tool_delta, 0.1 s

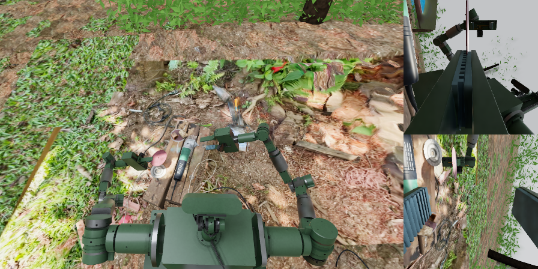R 43 984 629, -90 42 9, -42 -91 4, 70. L -265 1186 647, 90 -43 -9, -43 -90 4, 1. Camera 1267, 2 82 57, 100 -2 0

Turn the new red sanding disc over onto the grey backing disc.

R501497504500500500500 L487481484524490497499
